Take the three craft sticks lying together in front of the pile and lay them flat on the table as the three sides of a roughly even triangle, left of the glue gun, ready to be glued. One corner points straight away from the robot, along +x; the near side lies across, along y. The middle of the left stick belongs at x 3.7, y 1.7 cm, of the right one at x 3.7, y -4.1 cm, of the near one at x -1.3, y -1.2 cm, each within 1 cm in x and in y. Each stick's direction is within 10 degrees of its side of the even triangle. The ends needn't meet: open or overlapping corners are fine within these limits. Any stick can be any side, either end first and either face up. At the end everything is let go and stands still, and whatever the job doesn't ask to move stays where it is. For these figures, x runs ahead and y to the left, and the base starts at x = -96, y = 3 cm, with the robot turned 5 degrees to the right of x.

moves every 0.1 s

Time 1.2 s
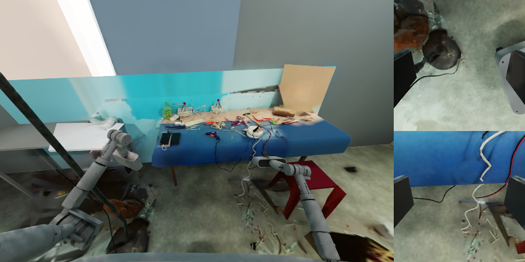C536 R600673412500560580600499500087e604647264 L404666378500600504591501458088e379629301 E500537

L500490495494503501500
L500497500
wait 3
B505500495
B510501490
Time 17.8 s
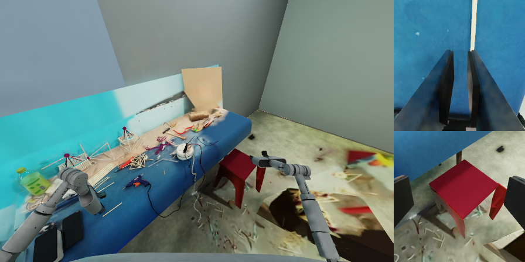C537 R599677409499560580600499501087e605652262 L367689333501600499572499431012e351640253 E500537

L471492531501493500500e499493526
L465495537500491500500
L461497541500491500500
L459498543500490500500
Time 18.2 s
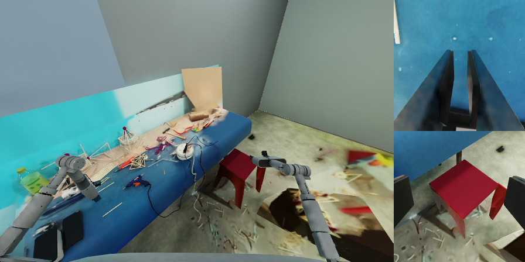C537 R599677409499560580600499501087e605652262 L352688348501600499581499441012e350636266 E500537

L460498542500490500500
L464500538500491500500
L467503534500492500500
L475508526500494500500
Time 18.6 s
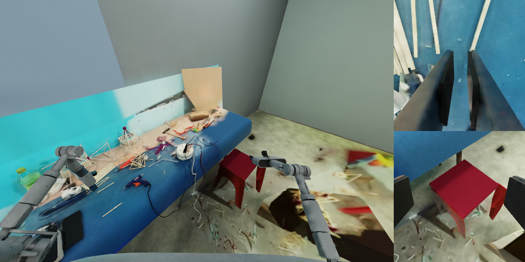C537 R599677409499560580600499501087e605652262 L338690364501600499588499452012e348628279 E500537

L483510519500496500500
L492511509
L498509503
L500507500
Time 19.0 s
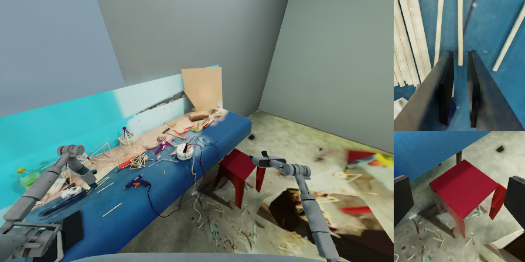C537 R599677409499560580600499501087e605652262 L334693368501600500589499454012e348626283 E500537

L500506500
L500503500
hold
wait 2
L501503500
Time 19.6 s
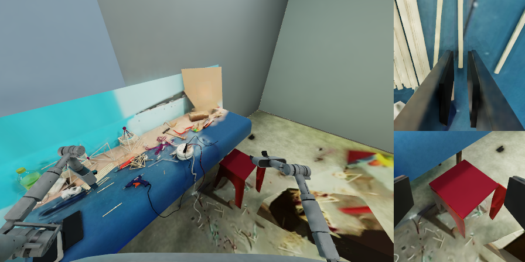C537 R599677409499560580600499501087e605652262 L334694368501600500589499454012e348626283 E500537

L502506501
L501507501
L500506500
L500504500500499501495
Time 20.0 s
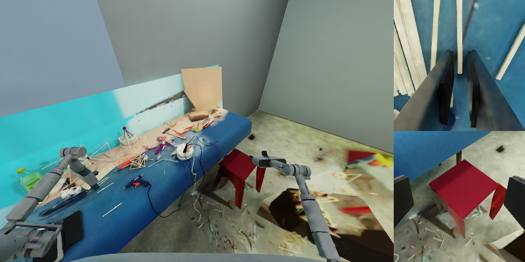C537 R599677409499560580600499501087e605652262 L334697368500600500589500454010e349627283 E500537

L501504500500499501495
L501502500
hold
L500501500500500500495
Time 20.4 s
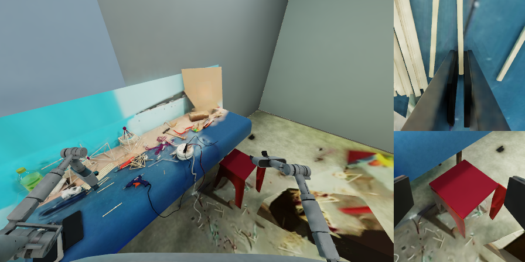C537 R599677409499560580600499501087e605652262 L335697368500600500589500454004e349627283 E500537

L500500500500500500495
hold
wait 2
L500501500500500500509
L500490499
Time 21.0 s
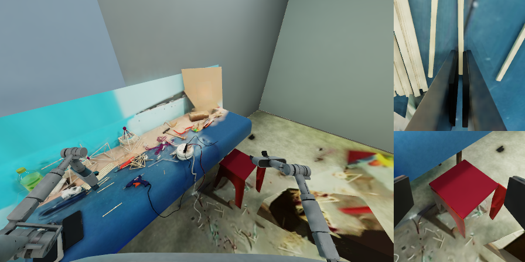C537 R599677409499560580600499501087e605652262 L335697368500600500589500454003e349627282 E500537

L500479499
L508479492500495500500
L515481483500490500500
L525488470500484500500
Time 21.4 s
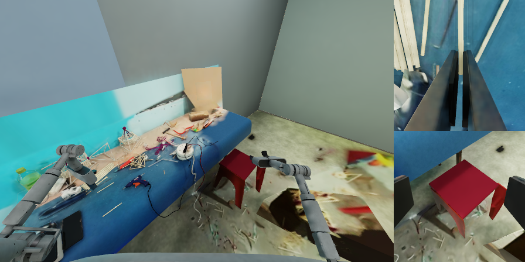C537 R599677409499560580600499501087e605652262 L339688363500600500594500465003e351630278 E500537

L533493461501479500500
L539499453500477499500
L541501450500475499500
L540506453500476500500
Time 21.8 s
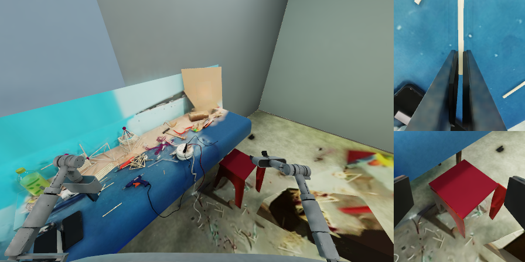C537 R599677409499560580600499501087e605652262 L354687343500600500600500500003e362643264 E500537

L538509456500477500500
L530514466500482499500
L522519474500488499500
L511518486500494500500
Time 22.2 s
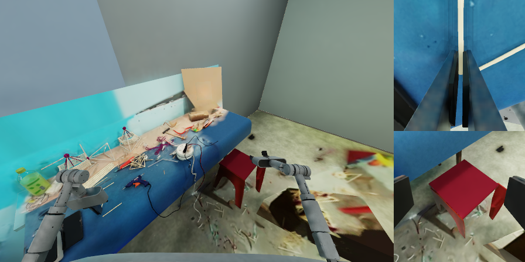C537 R599677409499560580600499501087e605652262 L365693330500600500597500524003e373651252 E500537

L504515495
L501507499
L500502499e505501501
hold
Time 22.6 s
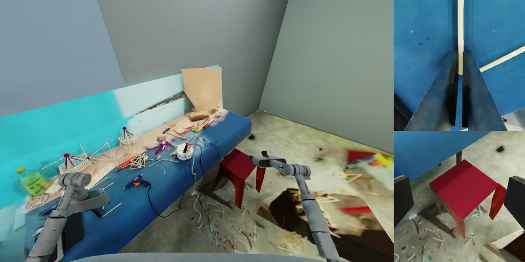C537 R599677409499560580600499501087e605652262 L366696330500600501597500525003e375652250 E500537

hold
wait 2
L501500500
L501501500500499500500
L501501500500499500514
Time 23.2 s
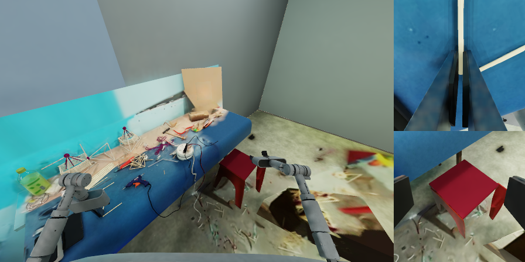C537 R599677409499560580600499501087e605652262 L366696330500600500597500525008e376652250 E500537

L501500500500500500509
hold
hold
hold
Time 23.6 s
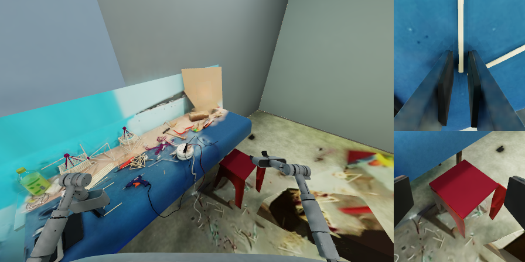C537 R599677409499560580600499501087e605652262 L366696330500600500597500525013e376652251 E500537

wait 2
L500492499
L499483500
L496481509500504500500
L493483516500507500500
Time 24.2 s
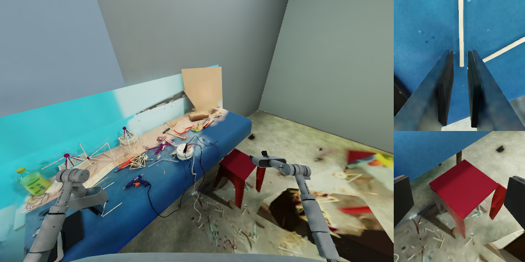C537 R599677409499560580600499501087e605652262 L365690332500600500598500522013e374650255 E500537

L487488527500512500500
L483492536500516500500e481485531
L479495544500519500500e477480536
L477498549500521500500
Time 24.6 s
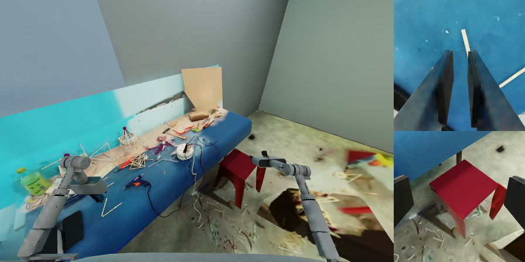C537 R599677409499560580600499501087e605652262 L358688347501600499600499496013e366643268 E500537

L474498552500523500500
L474498554501524500500
L474497553501523501500
L475497551500522501500
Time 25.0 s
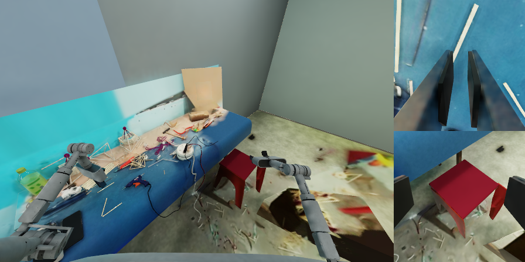C537 R599677409499560580600499501087e605652262 L349688370501600500592499461013e356630285 E500537

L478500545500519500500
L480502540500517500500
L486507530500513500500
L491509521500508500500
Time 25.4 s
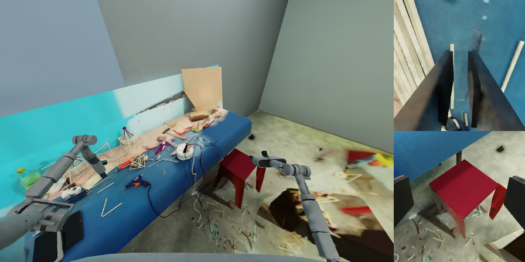C537 R599677409499560580600499501087e605652262 L341690385500600500581500441013e354618298 E500537

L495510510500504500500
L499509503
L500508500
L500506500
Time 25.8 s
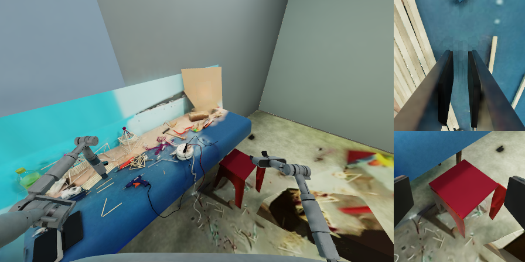C537 R599677409499560580600499501087e605652262 L340694386500600500580500440013e355616300 E500537

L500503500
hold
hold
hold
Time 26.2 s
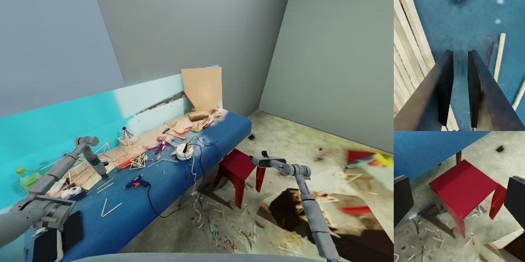C537 R599677409499560580600499501087e605652262 L340694386500600500580500440013e355617300 E500537

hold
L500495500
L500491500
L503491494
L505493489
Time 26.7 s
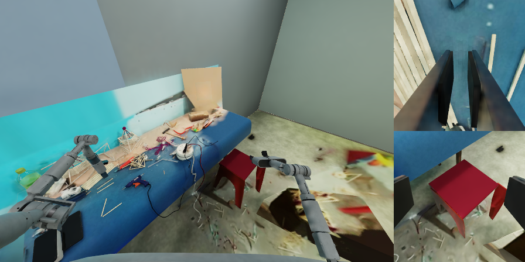C537 R599677409499560580600499501087e605652262 L342691385500600500579500439013e355618298 E500537

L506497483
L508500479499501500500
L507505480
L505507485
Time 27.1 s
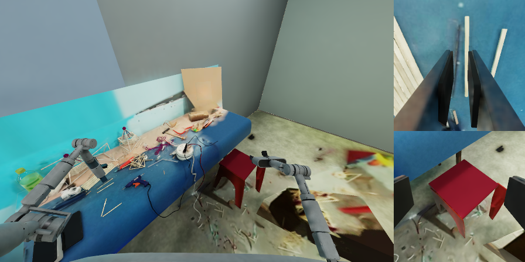C537 R599677409499560580600499501087e605652262 L345691378501600500578499438013e353623292 E500537

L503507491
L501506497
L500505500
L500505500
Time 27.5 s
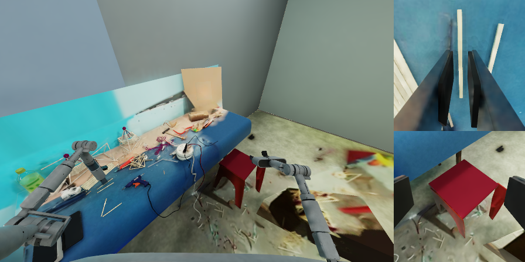C537 R599677409499560580600499501087e605652262 L345693376501600500579499438013e353624290 E500537

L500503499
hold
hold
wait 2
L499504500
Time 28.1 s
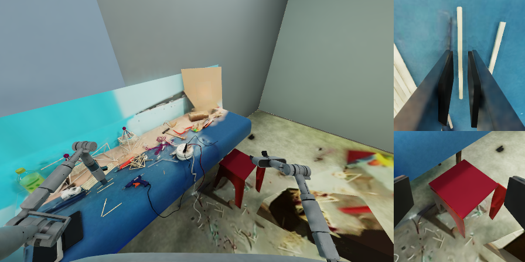C537 R599677409499560580600499501087e605652262 L345694376501600499579499438013e353624290 E500537

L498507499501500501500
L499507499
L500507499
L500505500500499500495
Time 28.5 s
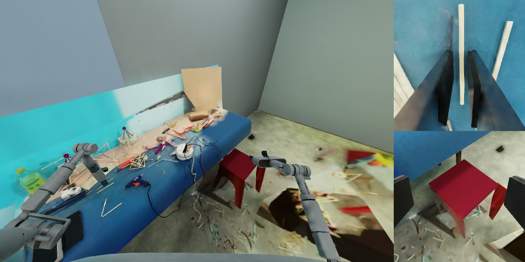C537 R599677409499560580600499501087e605652262 L344697376500600500579500438011e353625289 E500537

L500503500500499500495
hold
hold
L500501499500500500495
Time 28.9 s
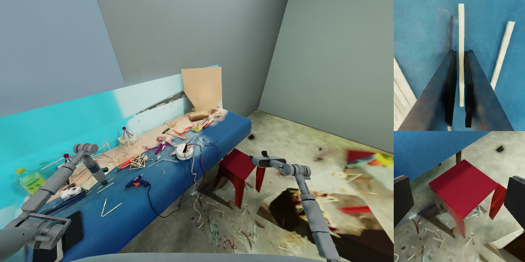C537 R599677409499560580600499501087e605652262 L345697376500600500579500439005e353625289 E500537

L500500499500500500495
hold
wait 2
L500500500499500500509
L500490500
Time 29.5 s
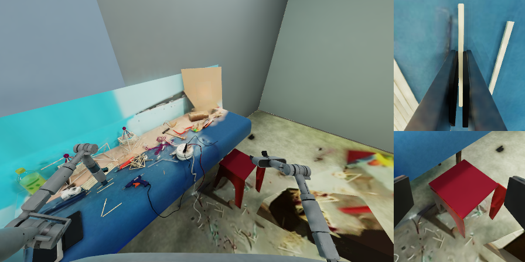C537 R599677409499560580600499501087e605652262 L345697376500600500579500439004e353625289 E500537

L500479500
L507478495501509500500
L514481489501517500500
L523489478500527500500
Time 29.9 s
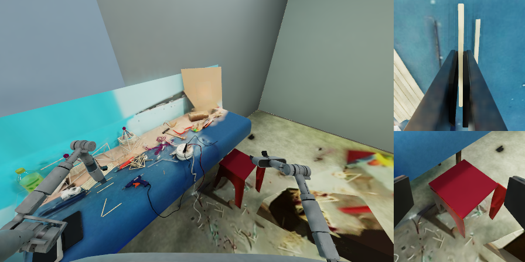C537 R599677409499560580600499501087e605652262 L349688372500600501567501425004e351626286 E500537

L530492473499535500500
L535498467499539500500
L537500466500542500500
L535506466499541500500
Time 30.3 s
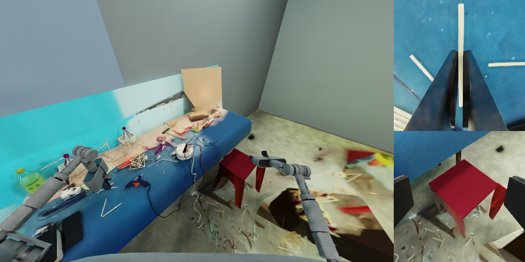C537 R599677409499560580600499501087e605652262 L364687359500600500513500401004e345628276 E500537

L533509469499538501500
L525514476500529501500
L518518481500521500500
L509517489499510500500
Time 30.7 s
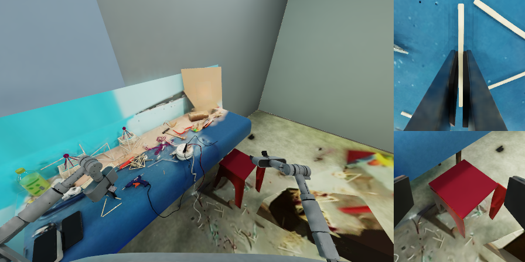C537 R599677409499560580600499501087e605652262 L374693350500600500474500403004e342629270 E500537

L502515496
L500508499
L500502499
hold
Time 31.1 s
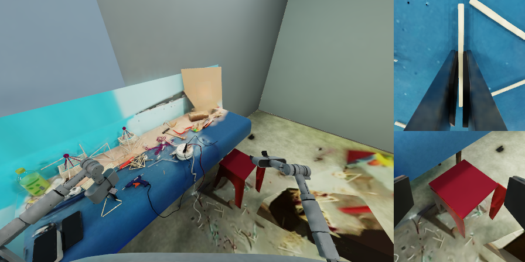C537 R599677409499560580600499501087e605652262 L373695349500600500474500403004e342630269 E500537

hold
L500504500
L501506500
L501504499500500500514
L500501500500500500508
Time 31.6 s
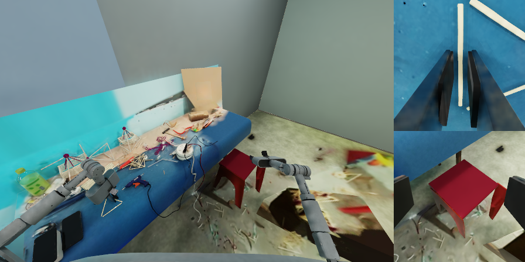C537 R599677409499560580600499501087e605652262 L374697349500600500474500403013e343630269 E500537

hold
hold
hold
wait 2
L500494499
